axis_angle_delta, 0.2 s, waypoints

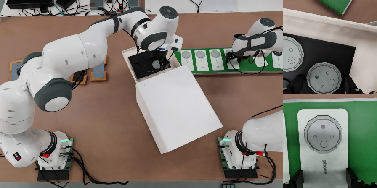R 517 -591 54, 0 0 -100, 1 -100 0, 73. L 404 -74 231, -2 4 -100, -84 -54 0, 71. Camera -76 3 1047, 35 2 -94, -1 -100 -2

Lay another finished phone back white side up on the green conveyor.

right position: 0.0 0.0 0.2; rotation: -0.14 -0.53 -0.84 0.3; gripper: 8.4
left position: 0.0 0.0 0.0; rotation: 0.83 0.48 0.26 0.3; gripper: 4.4
